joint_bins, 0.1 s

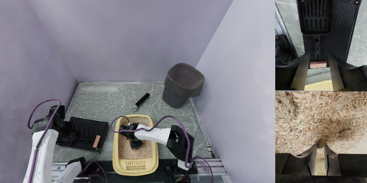R joints 63 109 72 -55 3 52, 121 -25 26, 4 -6 -100, 19 -98 7, 19. L joints 16 61 63 -77 -19 -63, 173 379 186, 16 38 -91, 98 -17 10, 45. Camera -50 -2 858, 63 -4 -78, -3 -100 3

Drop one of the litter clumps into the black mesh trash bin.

128 128 128 128 128 128 0 128 128 128 128 128 128 132
